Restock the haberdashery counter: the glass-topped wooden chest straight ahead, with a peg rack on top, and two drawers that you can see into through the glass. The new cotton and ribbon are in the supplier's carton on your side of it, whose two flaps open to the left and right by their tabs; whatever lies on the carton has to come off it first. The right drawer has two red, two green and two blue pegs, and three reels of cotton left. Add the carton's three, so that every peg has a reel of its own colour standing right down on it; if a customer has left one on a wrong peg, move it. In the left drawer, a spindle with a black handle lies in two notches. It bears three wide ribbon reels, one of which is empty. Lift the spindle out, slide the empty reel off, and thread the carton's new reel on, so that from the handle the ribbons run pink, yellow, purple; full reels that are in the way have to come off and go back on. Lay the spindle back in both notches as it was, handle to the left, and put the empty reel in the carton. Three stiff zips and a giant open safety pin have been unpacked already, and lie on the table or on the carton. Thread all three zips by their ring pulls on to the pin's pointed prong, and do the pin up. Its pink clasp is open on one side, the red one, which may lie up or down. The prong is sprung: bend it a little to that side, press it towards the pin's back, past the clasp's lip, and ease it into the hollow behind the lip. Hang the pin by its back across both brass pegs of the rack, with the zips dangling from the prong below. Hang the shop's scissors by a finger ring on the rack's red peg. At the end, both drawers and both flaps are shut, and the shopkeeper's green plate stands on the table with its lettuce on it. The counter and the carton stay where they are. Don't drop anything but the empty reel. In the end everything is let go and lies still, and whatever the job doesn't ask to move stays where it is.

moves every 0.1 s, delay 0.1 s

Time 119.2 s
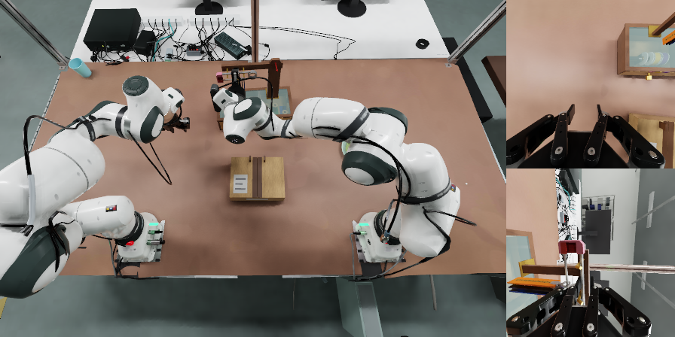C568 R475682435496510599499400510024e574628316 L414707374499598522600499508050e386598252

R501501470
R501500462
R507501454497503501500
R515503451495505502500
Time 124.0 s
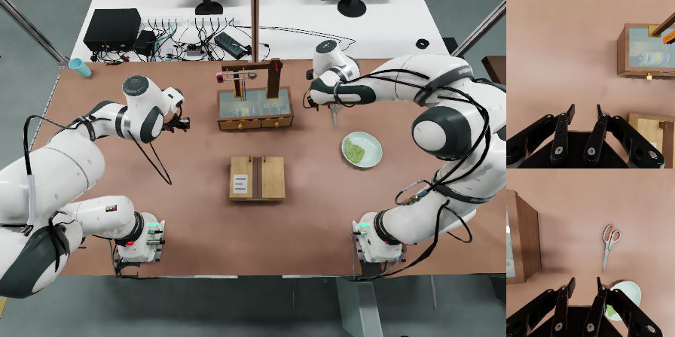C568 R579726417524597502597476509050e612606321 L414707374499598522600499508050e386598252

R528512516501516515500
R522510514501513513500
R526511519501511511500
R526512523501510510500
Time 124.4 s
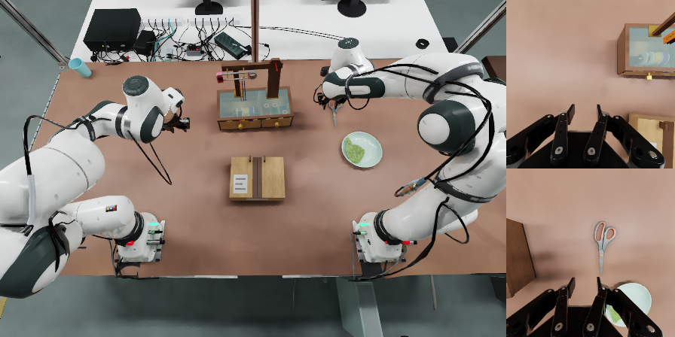C568 R589730421513599499599487496050e617606323 L414707374499598522600499508050e386598252

R524513526502510510500
R526518531502508508500
R527524535502507507500
R523525536501505506500
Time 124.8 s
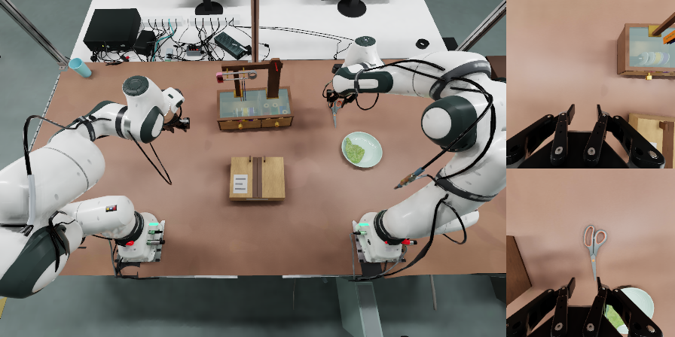C568 R598732425506600499599494488050e620607325 L414707374499598522600499508050e386598252

R515534533501504505500
R508540530501503504500
R501535525501503504500
R497535520501502503500
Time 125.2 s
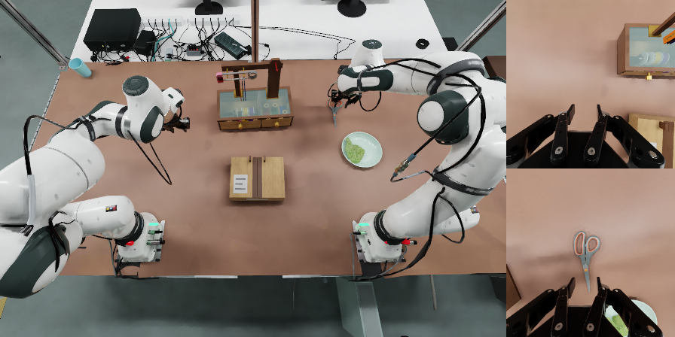C568 R605740430503600499599497485050e622611331 L414707374499598522600499508050e386598252

R497532518501502503500
R497529517502502503500
R497524516502502503500
R498521516502502502500
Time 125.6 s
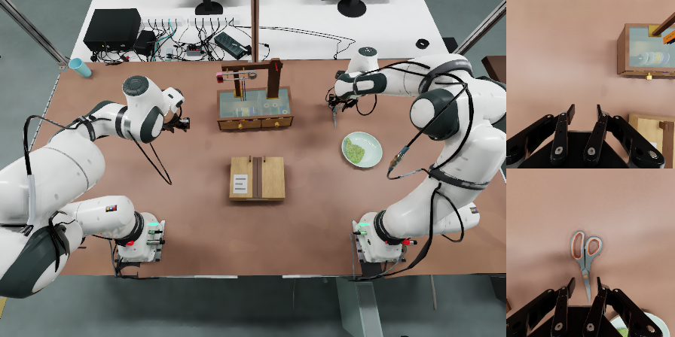C568 R604749431503600499599497485050e622615335 L414707374499598522600499508050e386598252

R498518515501502502500
R498516515
R498515516502502502500
R498515516502502502500
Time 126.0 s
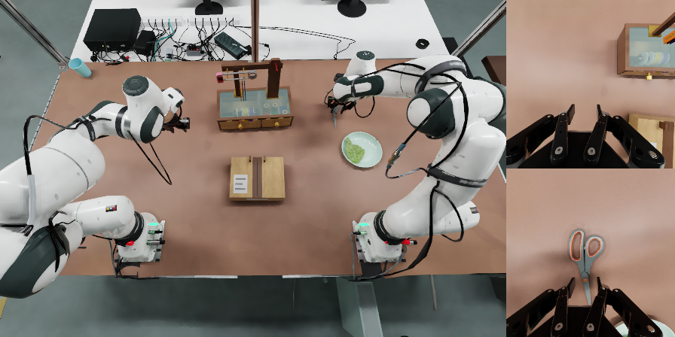C568 R604752431502600498599497484050e622617337 L414707374499598522600499508050e386598252

R499516515502502502500
R499513515
R499512515
R499510515
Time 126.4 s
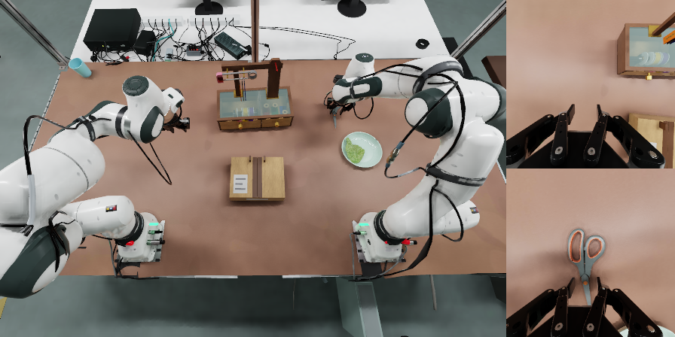C568 R604755431502600499599498484050e621618339 L414707374499598522600499508050e386598252

R499509515
R499509515
R499508515
R499508515
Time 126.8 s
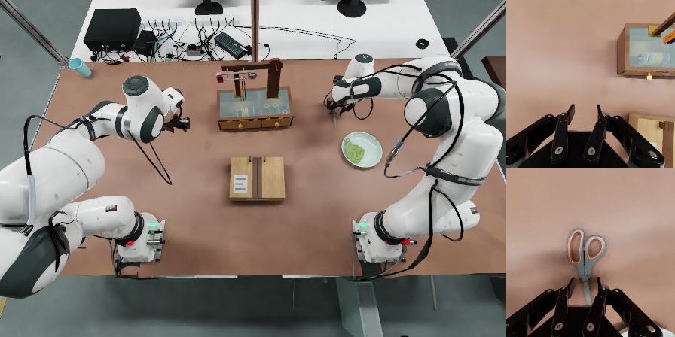C568 R604756431502600499599498484050e621619339 L414707374499598522600499508050e386598252

R499507514
R499507514
R499506512
R499505509
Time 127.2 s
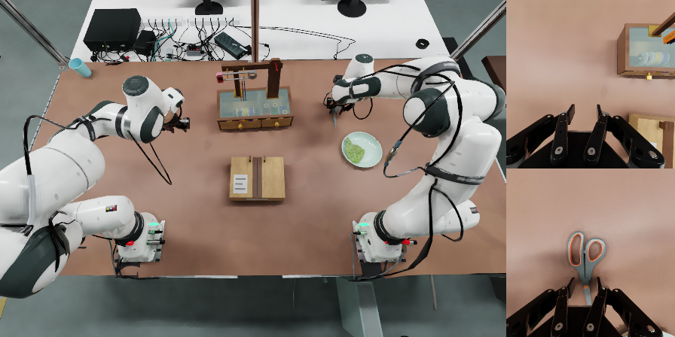C568 R604757433501600500599499483050e621620340 L414707374499598522600499508050e386598252

R499503505
R499500502
R499498499
R499498498
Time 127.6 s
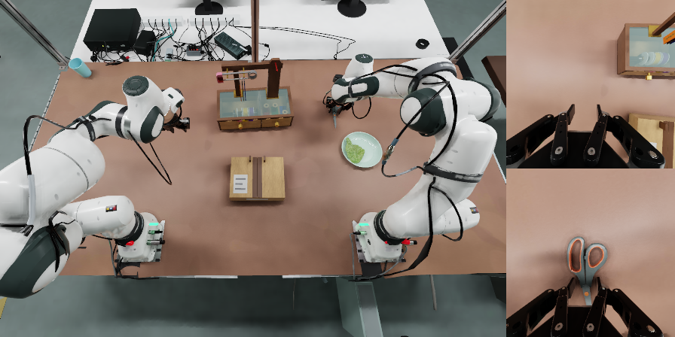C568 R604758435500600500598500483050e621622342 L414707374499598522600499508050e386598252

R500498497
R500498497
R501498497
R501498497
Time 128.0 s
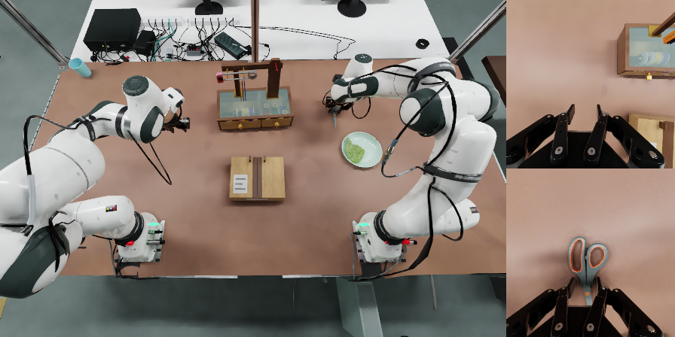C568 R604758435501600500599499483050e621622341 L414707374499598522600499508050e386598252

R501498497
R501498497
R500498497
R500498497
R500498497
R500498497
R500498497
R500499498
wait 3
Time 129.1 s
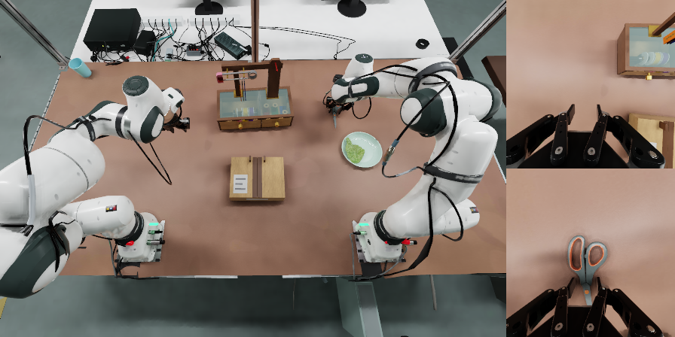C568 R604758434501600500599499483050e621621341 L414707374499598522600499508050e386598252

hold
hold
R500500501500500500460
R500500501500500500460
R500500501500500500460
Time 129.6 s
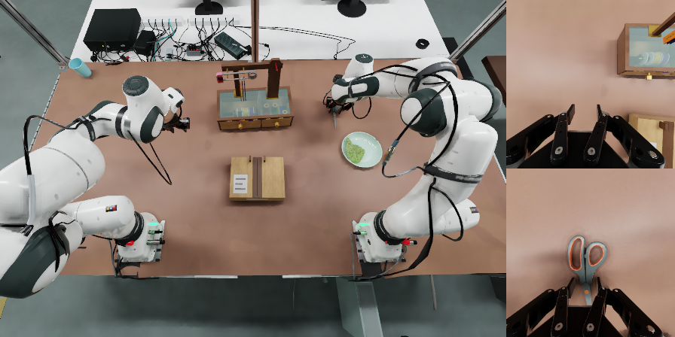C568 R604758434501600500599499483035e621621341 L414707374499598522600499508050e386598252

R500500501500500500465
R500500501500500500471
R500500501500500500471
R499482500500499500471
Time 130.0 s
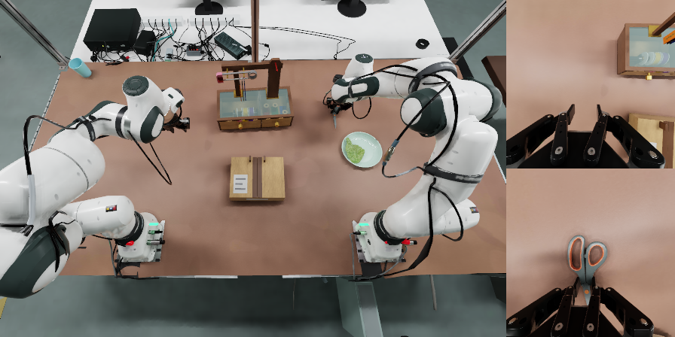C568 R604758434501600500599499483030e621620340 L414707374499598522600499508050e386598252

R498464500
R487451495504496497490
R477443490508493494490
R466444480512489490490
R462449471515487487490
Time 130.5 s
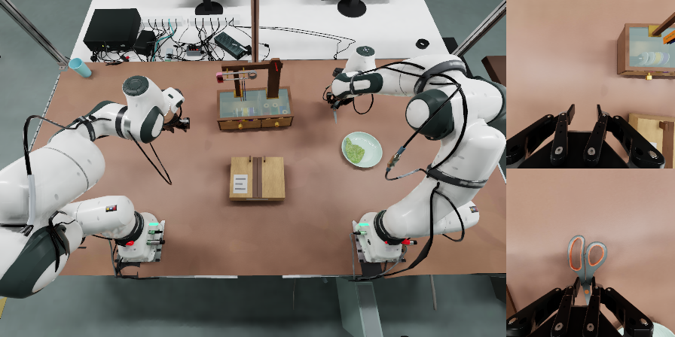C568 R600746435502600504599498487030e620615335 L414707374499598522600499508050e386598252

R461452467518487486490
R463454465520487487490
R466453466520487489490
R468452467520486490490
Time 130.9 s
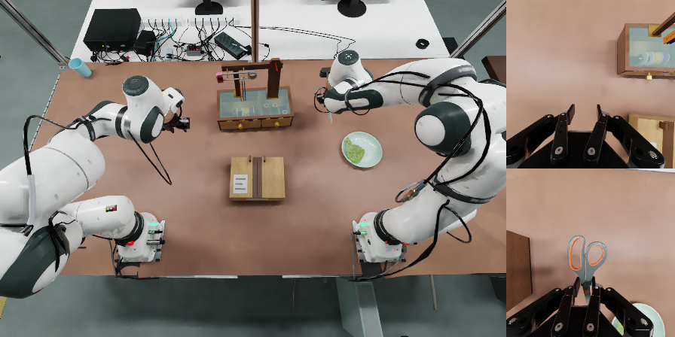C568 R586732427514597522599486500030e615605320 L414707374499598522600499508050e386598252

R468451468521486491490
R466451470521486492490
R462451471521486494490
R459452473521486494490
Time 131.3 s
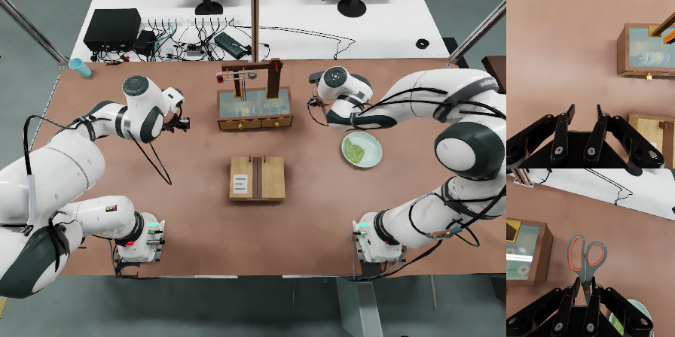C568 R575718418518588543596475510030e616598306 L414707374499598522600499508050e386598252

R456453477522486495490
R454454480522486495490
R456459485521487496490
R457463490519488496490
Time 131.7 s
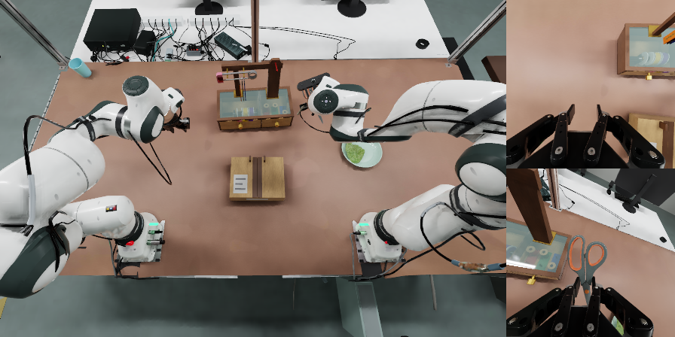C568 R559704410513575565592466519030e619595295 L414707374499598522600499508050e386598252

R463469494517490497490
R462473499517491498490
R459474503518490499490
R458475506517491499490
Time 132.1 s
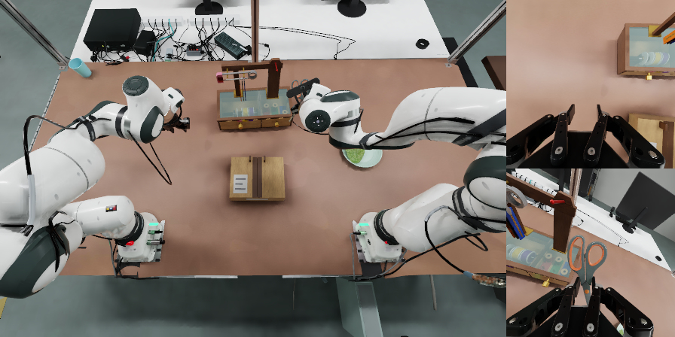C568 R549698407509565576589461523030e619594292 L414707374499598522600499508050e386598252

R454476510517490500490
R449478514517490500490
R449483516516490500490
R451490520515492500490
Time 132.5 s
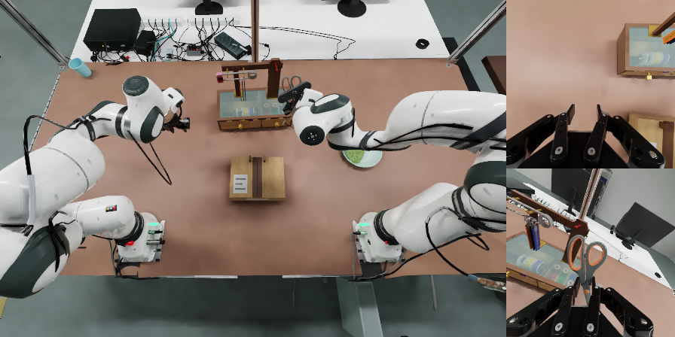C568 R539691407501552585587457525030e617594292 L414707374499598522600499508050e386598252

R455496522513493501490
R460498522511493501490
R466500520508494501490
R474501520506496501490
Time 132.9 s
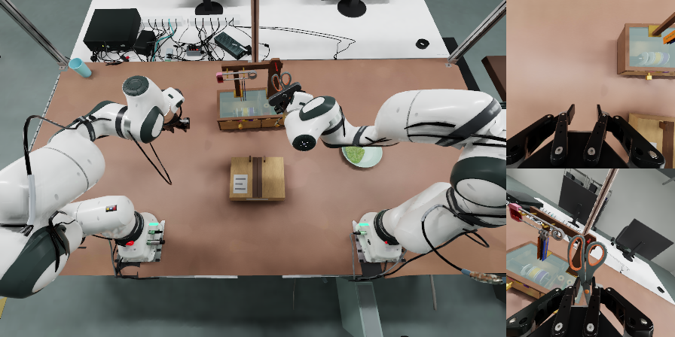C568 R529689410496543590585454526030e612596296 L414707374499598522600499508050e386598252

R480501520505497502490
R483501519504498502490
R485502518504498502490
R487502519503498501490
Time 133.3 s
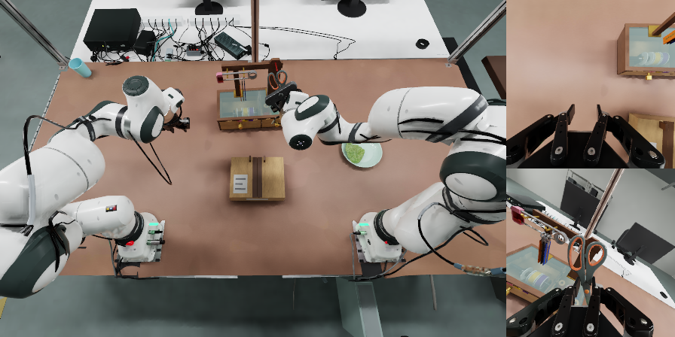C568 R526690414494540591584453526030e609597299 L414707374499598522600499508050e386598252

R489503519503498501490
R490503520502498501490
R490503517502498501490
R490502514502498502490
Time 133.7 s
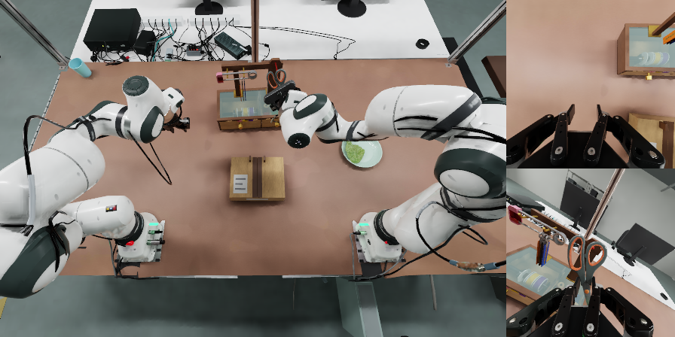C568 R525691416494540592584453526030e608598300 L414707374499598522600499508050e386598252

R490501512502498502490
R490501511502498502490
R491500510502498502490
R491501510502498502490
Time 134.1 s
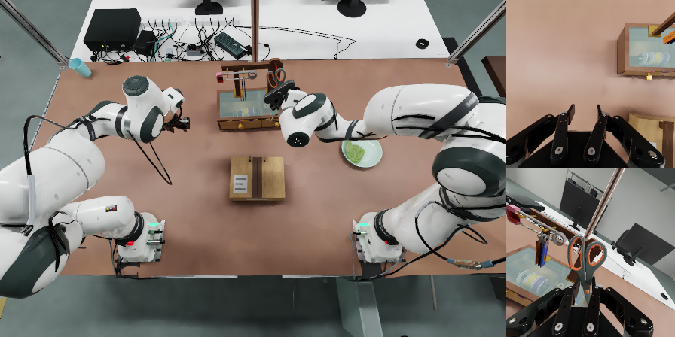C568 R525691417494539592584453526030e607599301 L414707374499598522600499508050e386598252

R492502509
R494503506
R495502503
R497500500
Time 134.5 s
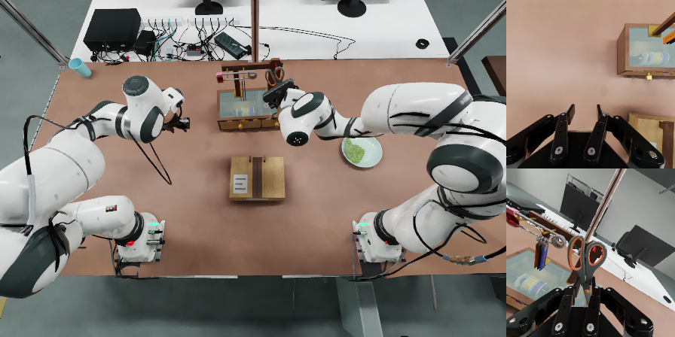C568 R523691419493538592585453526030e606599303 L414707374499598522600499508050e386598252

R499499498
R500498497
R501498497
R502498498
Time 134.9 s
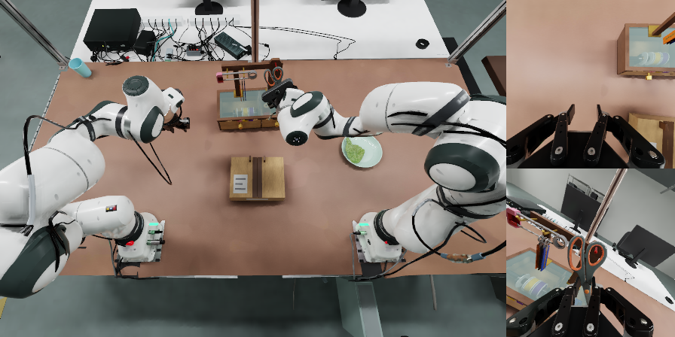C568 R522692420492538592585454526030e606600303 L414707374499598522600499508050e386598252

R502498498
R503498499
R502498498
R502498498
R502498498
R502498498
R502498498
R502499498
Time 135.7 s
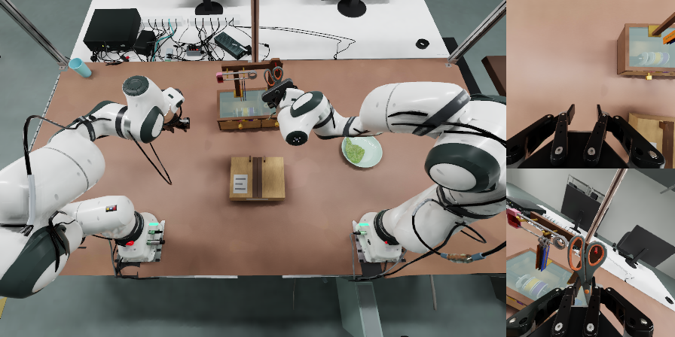C568 R522691420492538592585454526030e606600303 L414707374499598522600499508050e386598252

R502500498
R502501498
R502501499
hold
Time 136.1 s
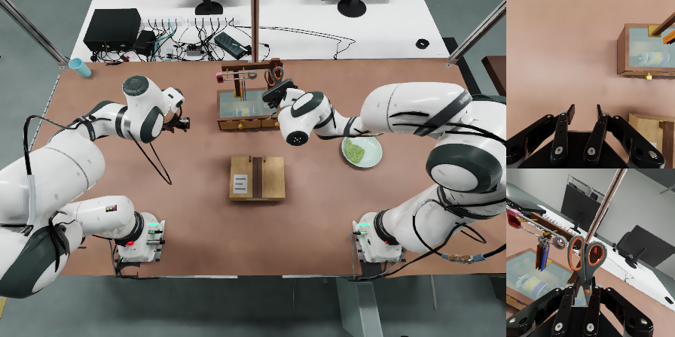C568 R523691419492538592585454526030e606600303 L414707374499598522600499508050e386598252

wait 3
R500502506
R499504511
R498507518502500499490
R496509524505500500490
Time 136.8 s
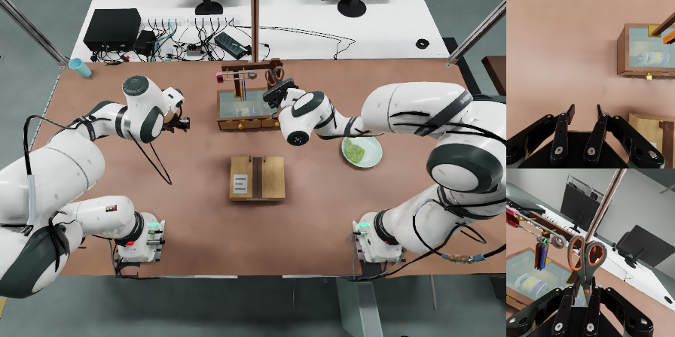C568 R524691420492537592584453526030e606600304 L414707374499598522600499508050e386598252

R493512530507500500490
R491514535508501501490
R490514529506501501490
R490514528508501501490
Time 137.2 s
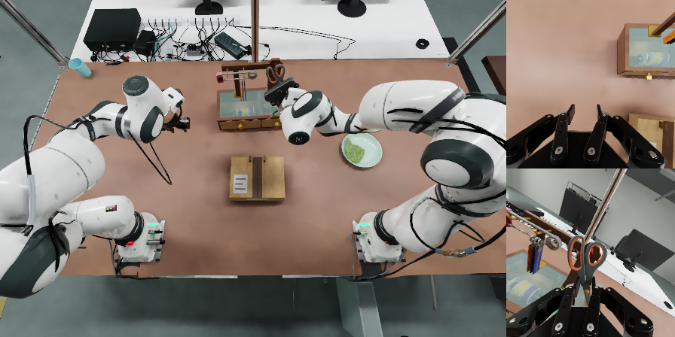C568 R524692425491532594584452524030e605601306 L414707374499598522600499508050e386598252

R491513527509501501490
R492511524509501501490
R492512521509501501490
R491511519509501501490
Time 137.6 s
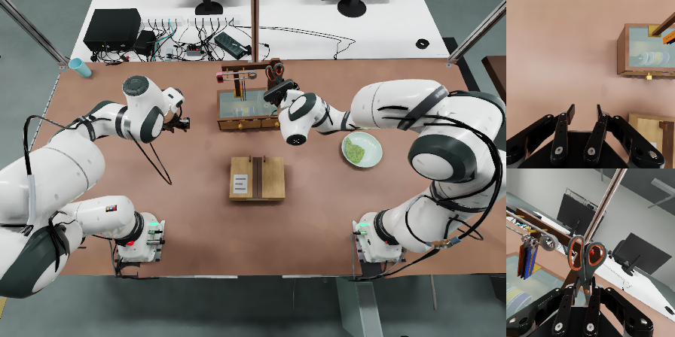C568 R524695430491525596585451520030e601604310 L414707374499598522600499508050e386598252

R491510518509501501490
R490510516509500501490
R490509514507500500490
R490508512506500500490
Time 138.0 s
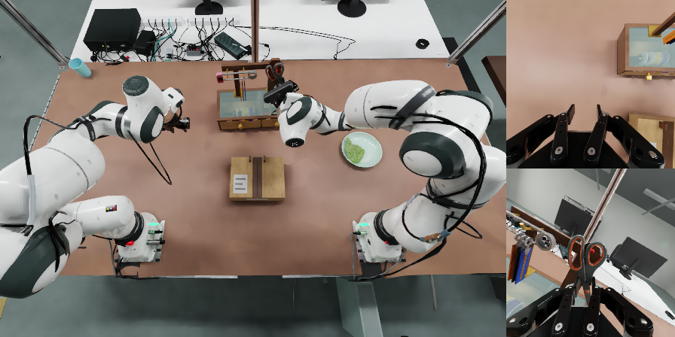C568 R524696433491517598585450516030e599606313 L414707374499598522600499508050e386598252

R490508512506501500490
R491506511505501501490
R491507510505501501490
R491506509504500500490
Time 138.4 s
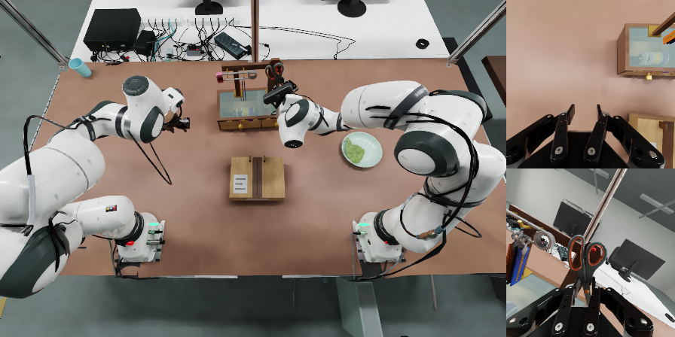C568 R524697435491514599585450515030e597608314 L414707374499598522600499508050e386598252

R491506508503500500490
R492505507
R492504507
R493505506
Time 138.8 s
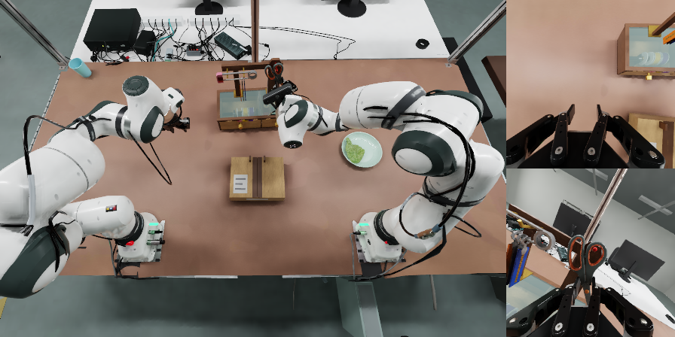C568 R523697435491513599585450514030e596609315 L414707374499598522600499508050e386598252

R494505505
R497503503
hold
R501498500
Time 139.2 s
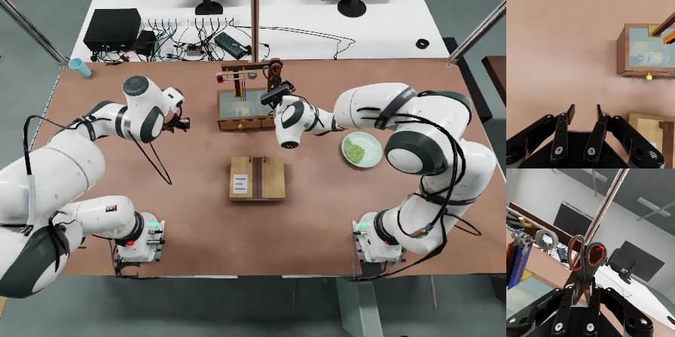C568 R521699437491511599585450513030e594611316 L414707374499598522600499508050e386598252

R502497499
R502498498
R502498498
R502498498
R502498498
R502498498
R502498498
R502498498
R502499498
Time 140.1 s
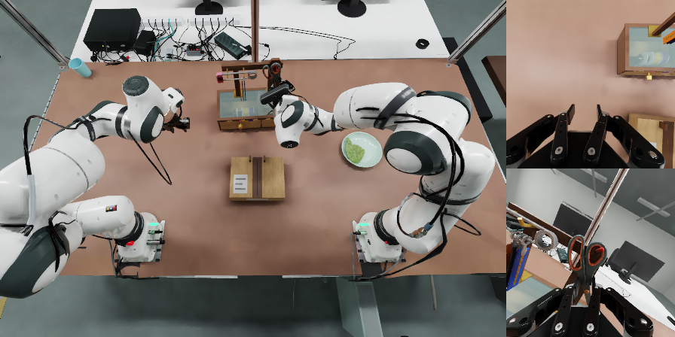C568 R521699437491511599586450513030e594611316 L414707374499598522600499508050e386598252

R502500498
R502501498
R502501498
R501501499
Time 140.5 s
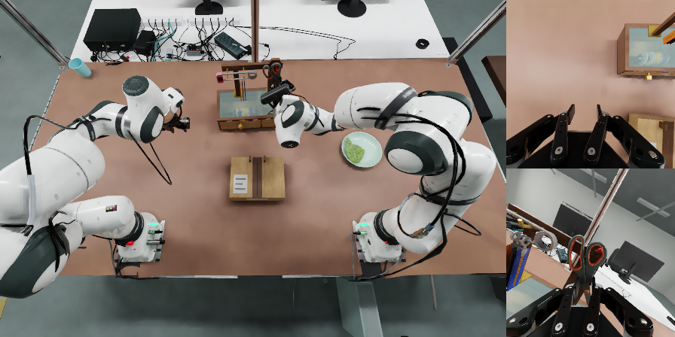C568 R521698437491511599586450513030e594610316 L414707374499598522600499508050e386598252

hold
hold
hold
hold
R500500500500500500523 L509503504
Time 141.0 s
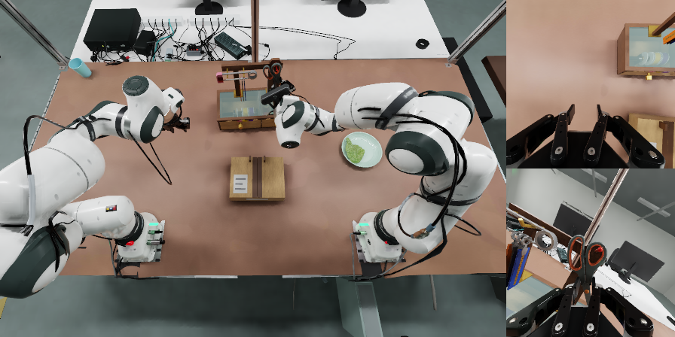C568 R521698437491511599585450513030e594610315 L414707374499598522600499508050e386598253

R500500500500500500523 L517506508
R500500500500500500523 L525509512
R500500501500500500516 L529511516
R501499486 L528512518
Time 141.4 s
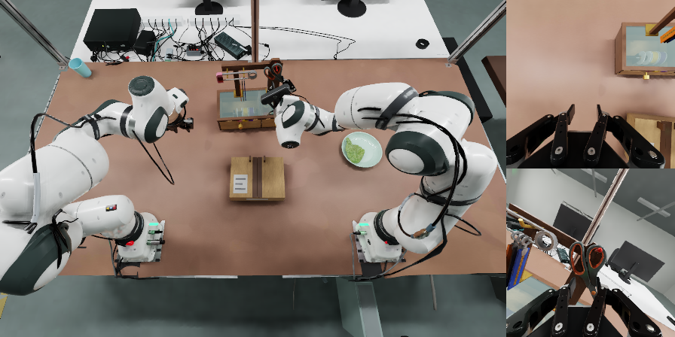C568 R521698437491511599585450513053e595610315 L420708375499598522600500508050e387597256

R503499471 L526512518
R503498464 L521510516
R505497457498502500500 L523510516
R507497454496504501500 L525510517
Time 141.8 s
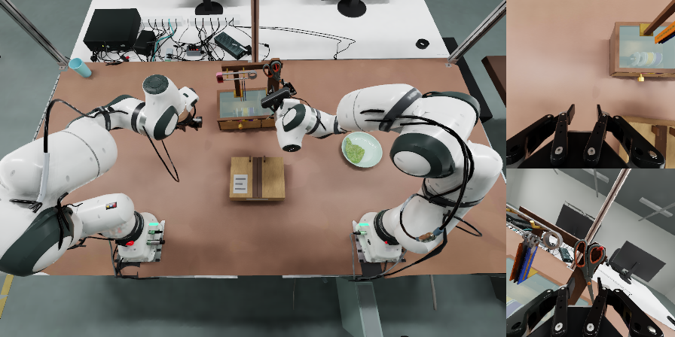C568 R521699431490512599585449515052e596608313 L426711378499598521600500508050e388596263

R507503462490506501500 L528511518
R507508471485508501500 L531512518
R506514480480509500500 L532513518
R504517487478509501500 L533513518
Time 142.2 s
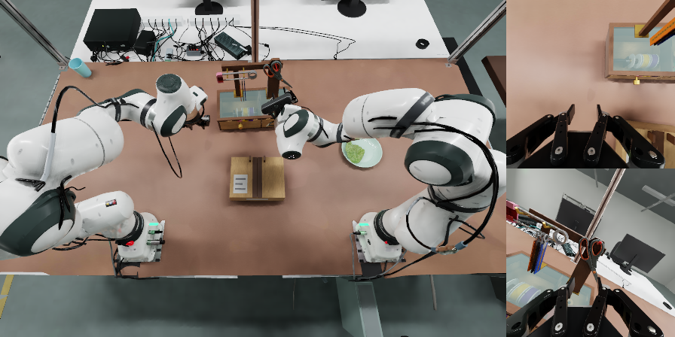C568 R523700420494522597587453516052e599604308 L432713382497597522600501508050e387595272

R502519491476509502500 L534513518
R500520495476509502500 L535512518499500497500
R498520496476509503500 L537512517499500496500
R496521496476509504500 L539513515498500495500
